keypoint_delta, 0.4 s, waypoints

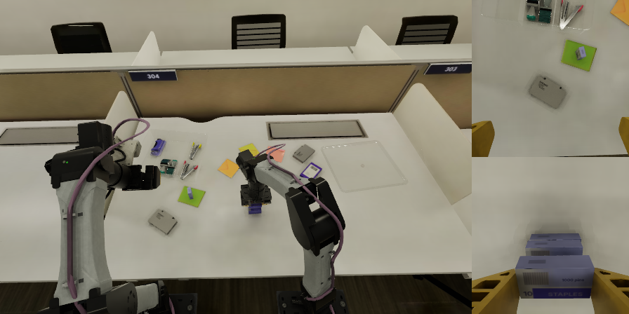R 60 797 411, 1 100 2, 100 -1 8, 50. L -286 544 354, 2 89 45, 100 -3 2, 91. Camera 858, -1 78 62, 100 2 0

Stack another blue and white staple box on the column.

R501516498542500501456501493 L501500501503501498494500498
